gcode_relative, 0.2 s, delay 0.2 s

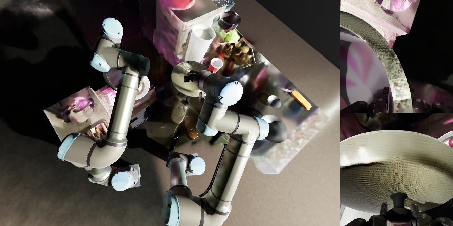R 440 -212 643, 71 0 -70, 0 100 0, 35. L 673 212 510, 30 32 -90, 60 67 44, 27. Camera 75 16 1185, 32 -14 -94, -17 -98 9

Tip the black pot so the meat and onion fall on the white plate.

T1 G91 G1 X0.0 Y0.0 Z0.0 A0.0 B0.0 C0.0 S0.1
T2 G91 G1 X-0.3 Y-0.1 Z1.9 A-2.4 B2.6 C0.9 S0.0
